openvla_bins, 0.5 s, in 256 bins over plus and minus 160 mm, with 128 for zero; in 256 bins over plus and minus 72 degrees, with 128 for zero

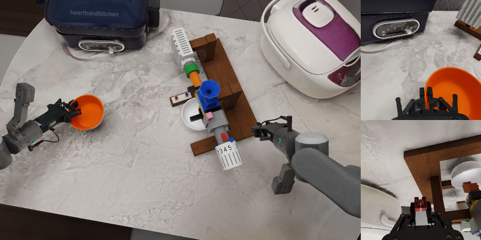R 232 16 806, -7 -21 98, -99 12 -4, 18. L -336 -49 911, 53 -53 66, 85 38 -37, 5. Camera 949, 0 -31 -95

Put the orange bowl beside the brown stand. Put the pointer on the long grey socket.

58 137 60 127 124 114 0 217 84 154 127 126 132 0
